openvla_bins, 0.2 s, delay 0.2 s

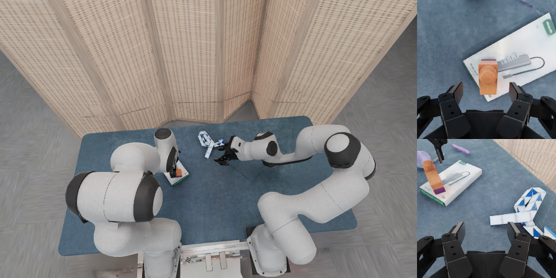R 54 84 1208, -70 13 70, 35 -80 49, 60. L -182 159 1179, 1 56 83, -13 -82 55, 66. Camera 1190, -1 -53 -85

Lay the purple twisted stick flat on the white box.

148 118 127 129 136 140 179 109 122 137 128 124 122 175
